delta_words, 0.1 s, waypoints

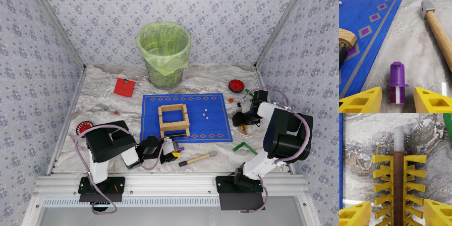R 378 832 429, -3 96 27, 99 0 12, 52. L 31 839 272, 87 45 23, 25 1 -97, 31. Camera 853, -1 87 50, 100 1 0

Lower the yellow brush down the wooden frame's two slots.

R right 1 down 4 near 3 tipnear 1 close 1 L left 1 down 4 tipnear 1 ccw 1 close 1
